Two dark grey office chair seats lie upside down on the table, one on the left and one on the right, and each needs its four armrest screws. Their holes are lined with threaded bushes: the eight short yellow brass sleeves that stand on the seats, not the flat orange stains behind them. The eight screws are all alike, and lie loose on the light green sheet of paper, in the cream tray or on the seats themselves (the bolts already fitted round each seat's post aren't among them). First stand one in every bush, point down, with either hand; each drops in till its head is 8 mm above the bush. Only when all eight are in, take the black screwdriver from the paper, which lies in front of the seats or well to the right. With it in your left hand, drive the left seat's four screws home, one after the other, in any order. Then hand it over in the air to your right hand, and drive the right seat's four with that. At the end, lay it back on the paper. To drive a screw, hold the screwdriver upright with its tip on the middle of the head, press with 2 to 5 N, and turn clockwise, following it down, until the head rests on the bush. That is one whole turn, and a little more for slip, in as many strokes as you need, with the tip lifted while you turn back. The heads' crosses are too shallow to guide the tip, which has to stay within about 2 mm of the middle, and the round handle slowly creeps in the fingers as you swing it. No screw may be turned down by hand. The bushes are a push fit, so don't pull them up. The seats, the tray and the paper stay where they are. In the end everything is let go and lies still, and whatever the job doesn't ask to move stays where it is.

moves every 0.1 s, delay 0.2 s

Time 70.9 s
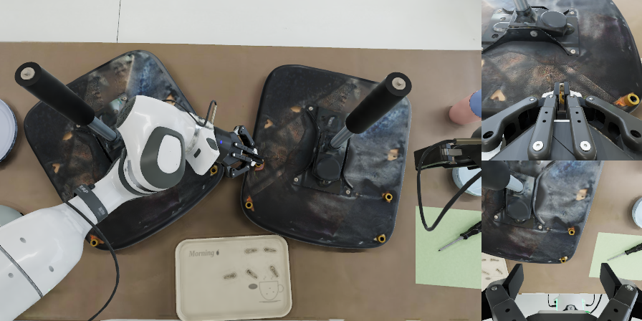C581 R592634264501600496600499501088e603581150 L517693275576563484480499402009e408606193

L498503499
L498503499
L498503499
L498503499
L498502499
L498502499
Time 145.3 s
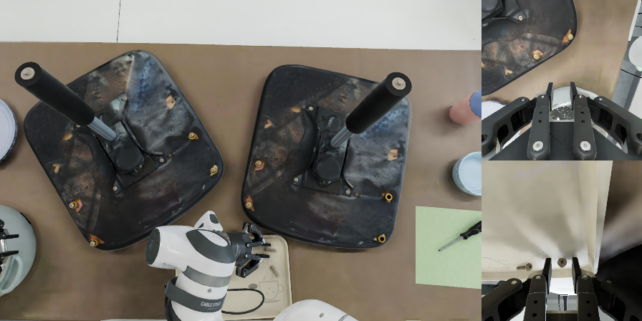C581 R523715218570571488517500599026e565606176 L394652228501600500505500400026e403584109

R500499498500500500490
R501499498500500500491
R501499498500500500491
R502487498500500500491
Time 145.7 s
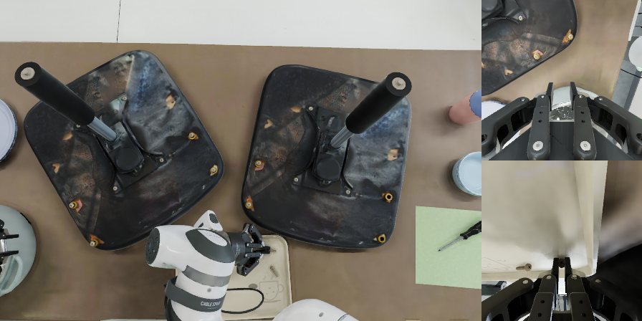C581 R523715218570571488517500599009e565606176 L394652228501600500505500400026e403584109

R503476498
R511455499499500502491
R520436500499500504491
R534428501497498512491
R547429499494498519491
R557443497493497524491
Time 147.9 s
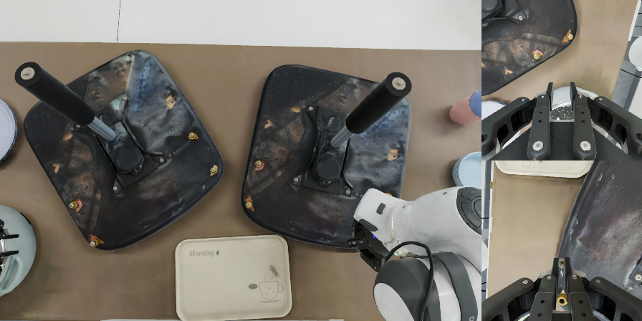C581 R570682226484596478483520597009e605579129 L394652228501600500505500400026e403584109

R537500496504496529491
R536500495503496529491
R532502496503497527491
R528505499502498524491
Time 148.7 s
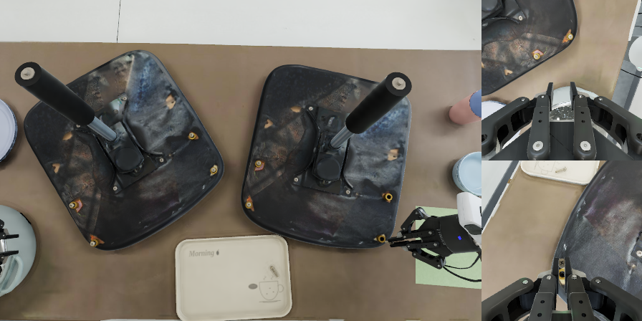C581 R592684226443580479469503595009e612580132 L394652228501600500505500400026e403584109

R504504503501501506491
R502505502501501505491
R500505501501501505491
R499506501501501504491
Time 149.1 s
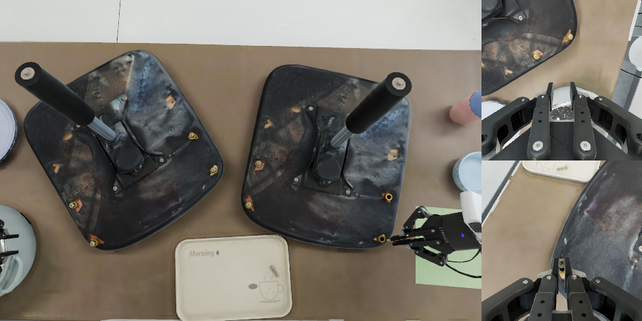C581 R595686226441578478468502595009e612580135 L394652228501600500505500400026e403584109

R499504501501502504491
R499504502502502504491
R499504502502502504491
R500504502502502504491
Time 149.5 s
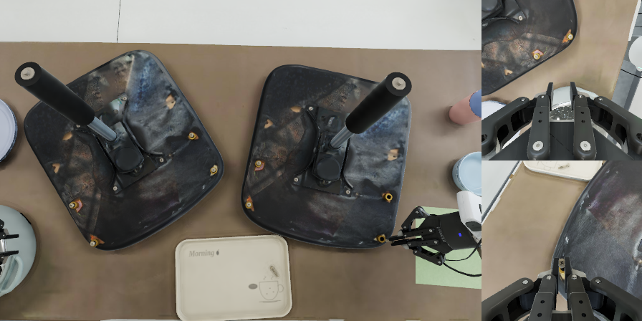C581 R595689226441577477467503594009e612580137 L394652228501600500505500400026e403584109

R500505503502502503491
R500504503503502503491
R500504503503502503491
R500502503503503503491
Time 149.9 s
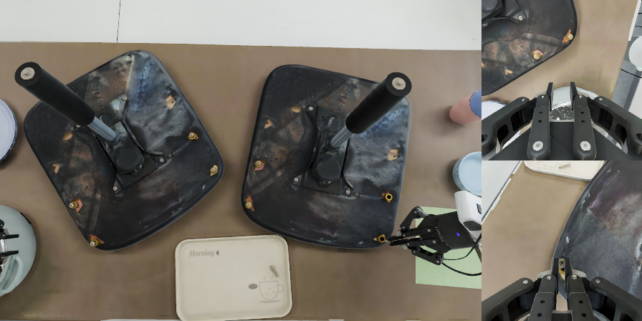C581 R595690226440577476467503594009e612580138 L394652228501600500505500400026e403584109

R499501503503503503491
R499501503503503503491
R499501502503503503491
R500501500502502503491
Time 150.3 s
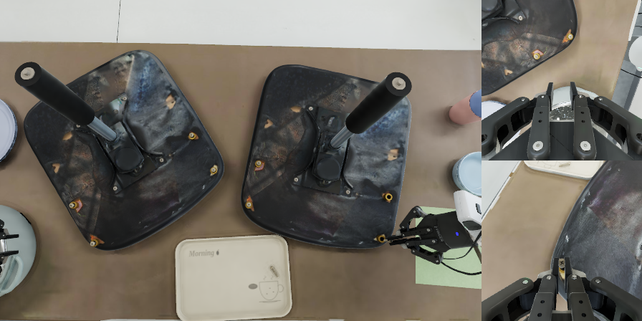C581 R595690226440577477467503594009e612580139 L394652228501600500505500400026e403584109

R500501498
R499501498
hold
hold
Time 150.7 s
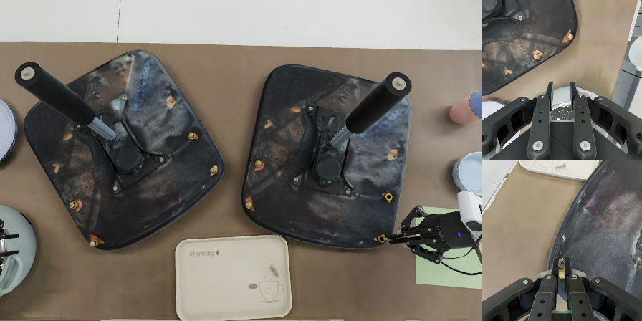C581 R595690227438575479469500595009e612580139 L394652228501600500505500400026e403584109

hold
R499498500
R499498500
R499498500
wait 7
R500500500
R499503499
R499504499
R499504499
R499505498
R499505498
R499505498
R499505498
R499504499
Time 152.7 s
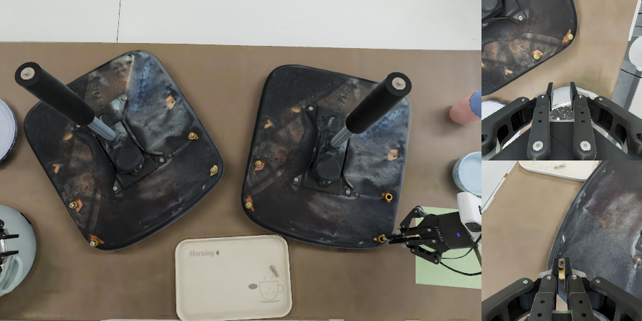C581 R595691227438576480469500595009e612580138 L394652228501600500505500400026e403584109

R499503500
R500502501
R500502501
R500502501
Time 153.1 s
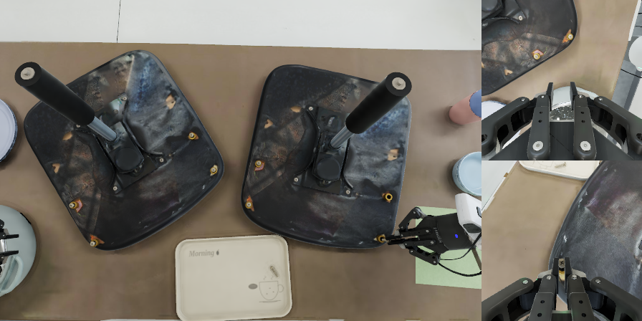C581 R594692226438575480469500595009e612580139 L394652228501600500505500400026e403584109

R500502501
R500503501
R500503501
R501504501
R501505501
R500506501
R500507501
R500507501
R500507501
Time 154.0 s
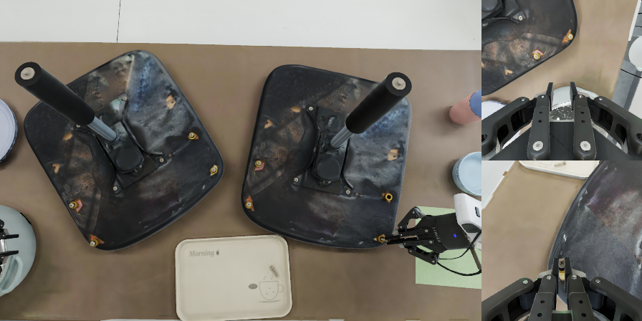C581 R594693226438575480469500595009e612580139 L394652228501600500505500400026e403584109

R500505501
R500503500
hold
hold
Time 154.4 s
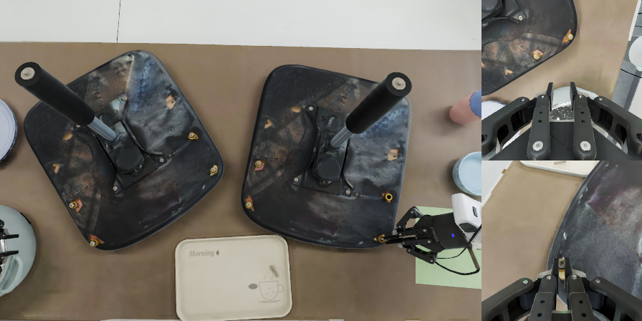C581 R594695226438575480469500595009e612580140 L394652228501600500505500400026e403584109

hold
R500501500500500500518
R500501500500500500518
R500501500500500500518
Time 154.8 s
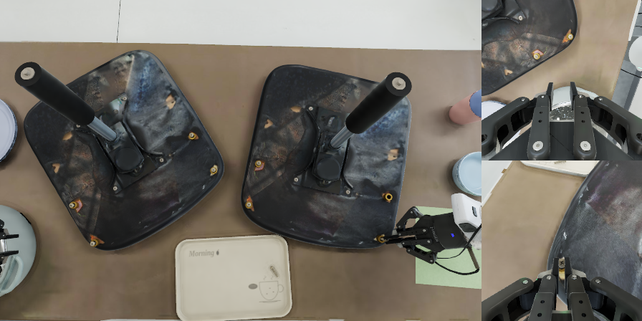C581 R594695226438575480469500595009e611580140 L394652228501600500505500400026e403584109

R500500500500500500508
hold
hold
hold
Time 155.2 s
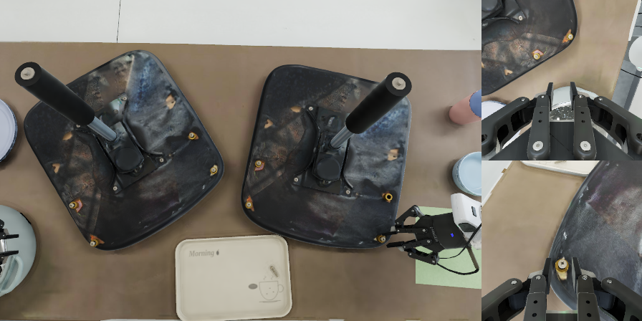C581 R594695226438575480469500595027e611580140 L394652228501600500505500400026e403584109

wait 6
R494491498499501499500
R487483496
R475478493494505492500
R465473489490508487500
R462474485488511482500
R466479482488511479500
R472485482489512477500
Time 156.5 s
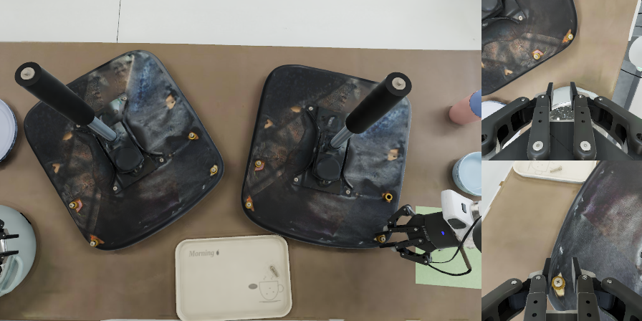C581 R587691226440577477474508596027e611580138 L394652228501600500505500400026e403584109

R476489481489513477500
R479493482489513476500
R480494483490513476500
R481495485491514476500
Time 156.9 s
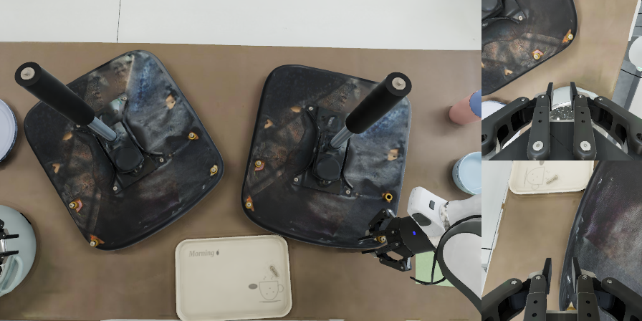C581 R575687223453584472488525596027e608579132 L394652228501600500505500400026e403584109

R481494487491514475500
R481493489492514475500
R481493491493514475500
R481494491493514475500
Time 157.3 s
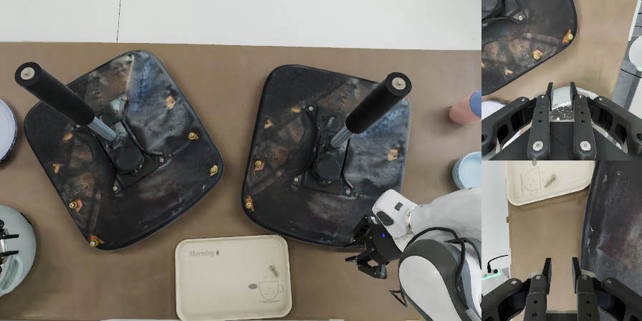C581 R566687218467589468508537593027e606579131 L394652228501600500505500400026e403584109

R481495491492514475500
R481497492492514474500
R480498494492514474500
R480500495493513473500
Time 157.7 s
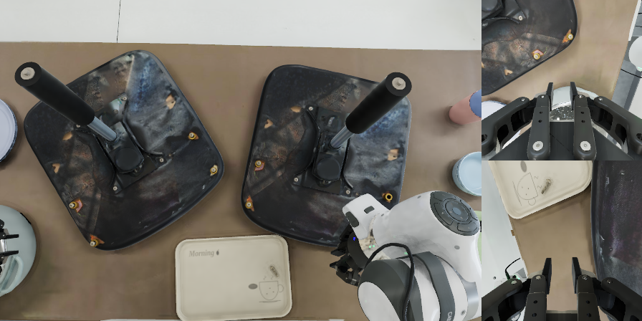C581 R558687214481592466530538587027e603579131 L394652228501600500505500400026e403584109

R479501496493513473500
R478503496494514473500
R478503497495514473500
R477505497496514473500
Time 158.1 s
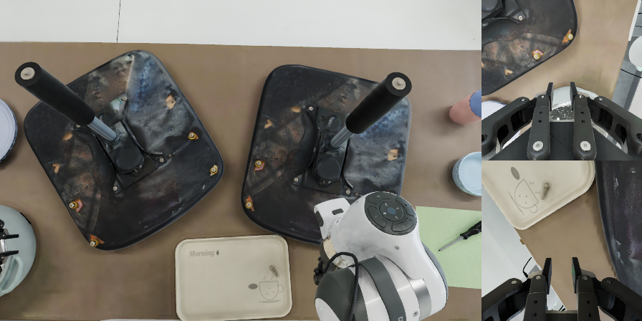C581 R550687211497592462550534579027e599580136 L394652228501600500505500400026e403584109

R477506498496513473500
R475509498497513473500
R473511498498513472500
R472518499499512474500
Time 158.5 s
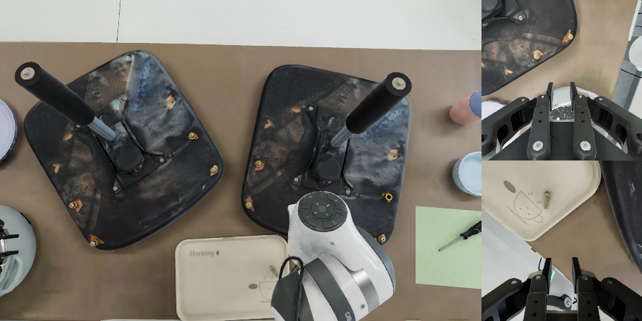C581 R541690207512590457568524569027e594581146 L394652228501600500505500400026e403584109

R472523500500510477500
R476524501500508480500
R484523503500505485500
R491519506501502490500
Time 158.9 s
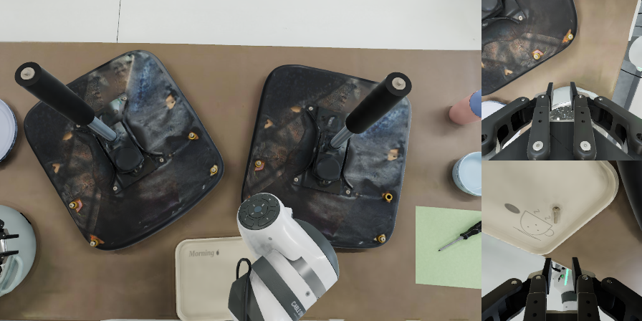C581 R531697204525585453579509560027e587586157 L394652228501600500505500400026e403584109

R496515508501501493500
R498511509502500494500
R499506510503500495500
R500506510503500496500
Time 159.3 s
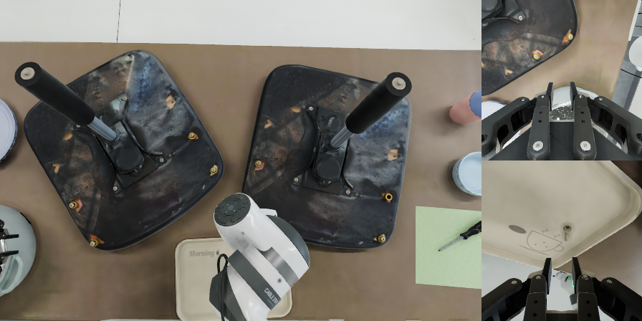C581 R526704202530582451582505557027e582590164 L394652228501600500505500400026e403584109

R500506510503500496500
R501507510504500497500
R501508510504500497500
R502507509503499496500
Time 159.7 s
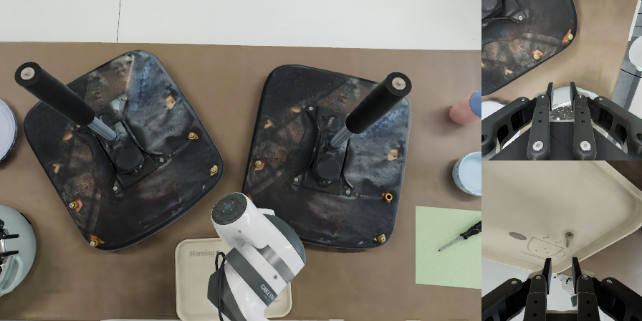C581 R526707202530581450582504557027e581591166 L394652228501600500505500400026e403584109

R503506508503499496500
R503506508503499496500
R503504509503500496500
R503502509503500496500
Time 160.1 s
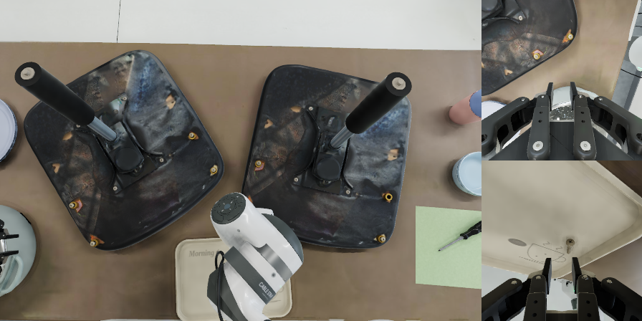C581 R525709202530581450582504557027e580592167 L394652228501600500505500400026e403584109

R504501509504500497500
R503500510504499497500
R504499509504499497500
R504499509503499496500
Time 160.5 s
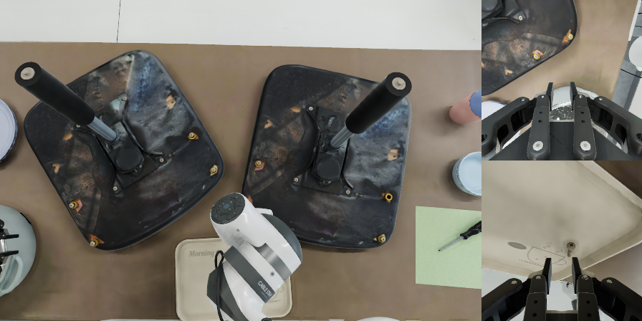C581 R525710202530581450582504557027e580592168 L394652228501600500505500400026e403584109

R503499507502500497500
R501498505
R501499503
R501499502
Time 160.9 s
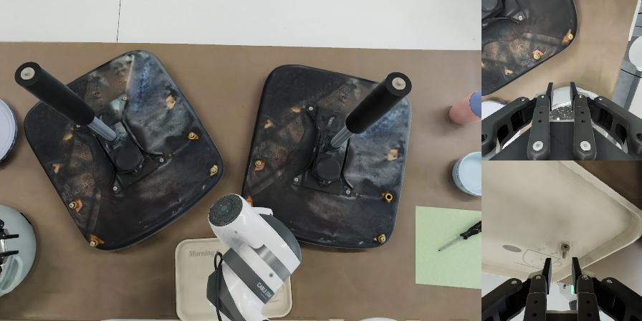C581 R526710204532582453582501558027e580592168 L394652228501600500505500400026e403584109

hold
R502499500
R502498499
R501498499
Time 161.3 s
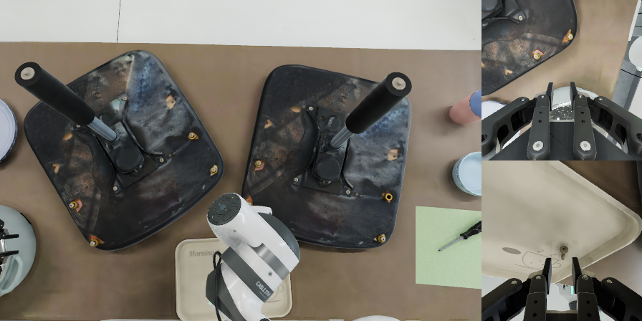C581 R526710205533582453582500557027e579593168 L394652228501600500505500400026e403584109

hold
hold
hold
hold
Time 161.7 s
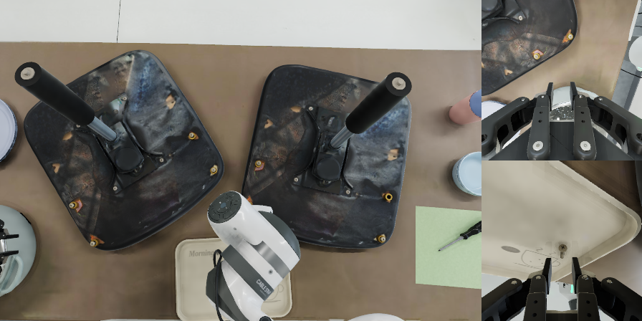C581 R526710205533581452582500557027e580593169 L394652228501600500505500400026e403584109

hold
R500503500
R500506500
R501509500
R500511500
R500512500
R500513501
R499512502
R499511502
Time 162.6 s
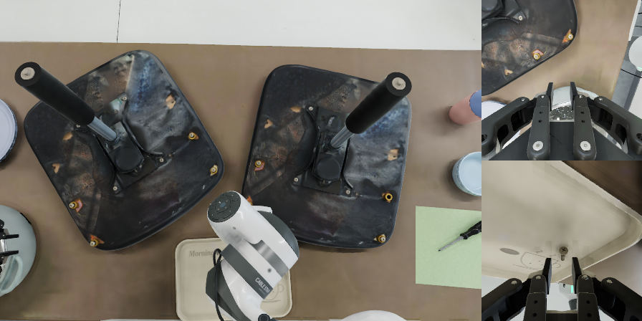C581 R526711204534581451582500557027e579593170 L394652228501600500505500400026e403584109

R499510502
R499509502
R499508503
R499507502
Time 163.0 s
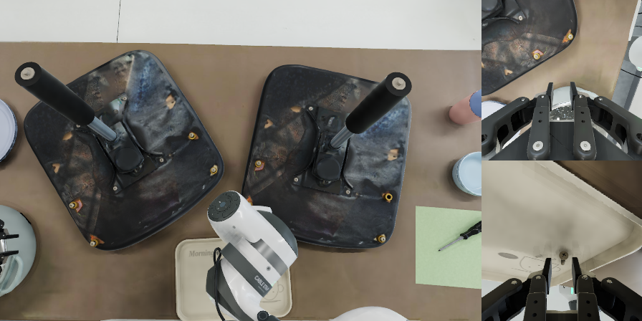C581 R526713204534580451582501557027e579594171 L394652228501600500505500400026e403584109

R499506502
R499506502
R499506502
R500505501
R501504500
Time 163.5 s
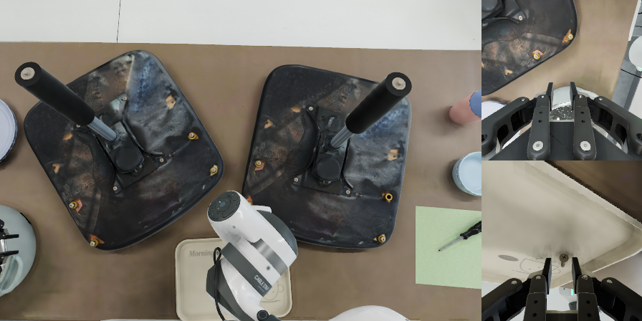C581 R526714204533581451582501557027e579594171 L394652228501600500505500400026e403584109

R502503499
R502501499
hold
hold
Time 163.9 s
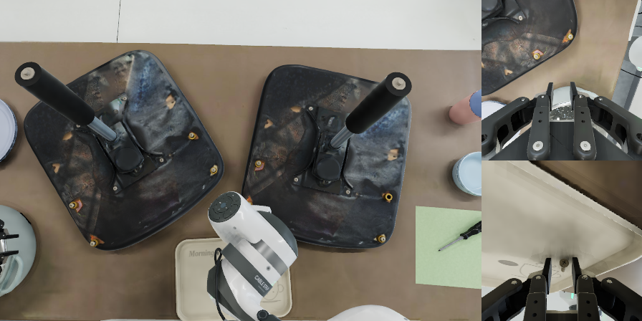C581 R526715205533581452582501557027e579594171 L394652228501600500505500400026e403584109

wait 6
R501499500501500500474
R501499500501500500474
R501499499501500500475
R501499499500500500490
